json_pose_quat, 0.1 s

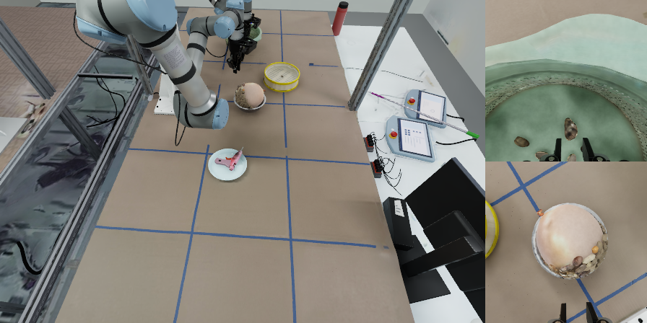R 322 8 211, 0 0 -100, -51 -86 0, 27. L 340 572 45, 0 0 -100, -35 -94 0, 28. Camera 422 -1139 995, -3 58 -82, 100 6 0
{"right": {"position": [0.322, 0.008, 0.211], "rotation": [0.001, 0.964, -0.264, -0.001], "gripper": 0.027}, "left": {"position": [0.340, 0.572, 0.045], "rotation": [0.000, 0.984, -0.177, 0.000], "gripper": 0.028}}

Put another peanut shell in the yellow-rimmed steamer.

{"right": {"gripper": 0.028}, "left": {"position": [0.342, 0.571, 0.041]}}
